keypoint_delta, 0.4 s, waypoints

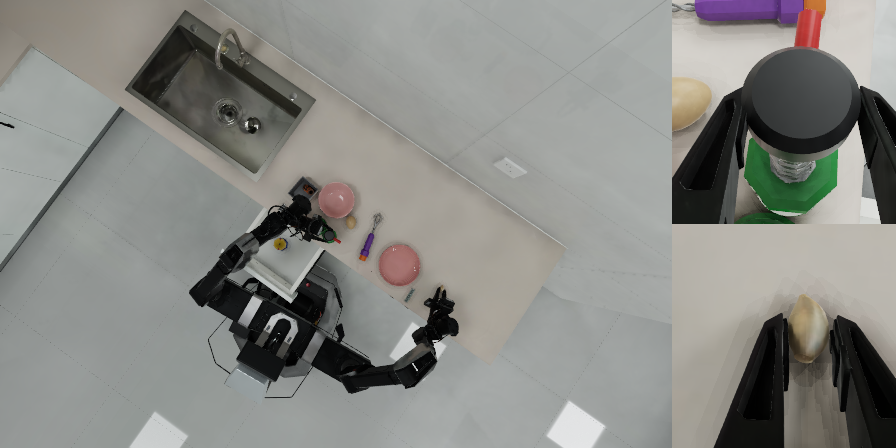R 435 1454 -185, 34 51 79, 91 1 -40, 16. L -30 1336 41, 81 45 -38, -42 -1 -91, 42. Camera 1478, 0 100 6, 100 0 0

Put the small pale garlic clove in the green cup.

R450470568468499505459498521 L478465508520500542484499466
